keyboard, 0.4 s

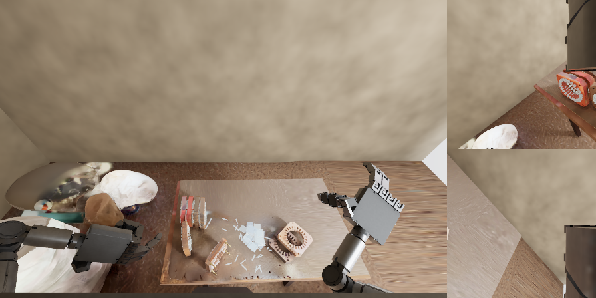R 443 620 401, -13 74 66, -99 -6 -13, 162, tips -100 4 163, -213 -171 119, -193 -198 119, -52 -80 41, -34 -101 43. L -386 717 315, -27 35 90, 96 1 28, 168, tips -105 4 160, -204 187 112, -181 211 114, -47 84 40, -29 104 40. Base. Camera 1027, 0 70 72, 100 -1 0

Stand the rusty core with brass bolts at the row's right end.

L> d79 r14 w29 q6 l16
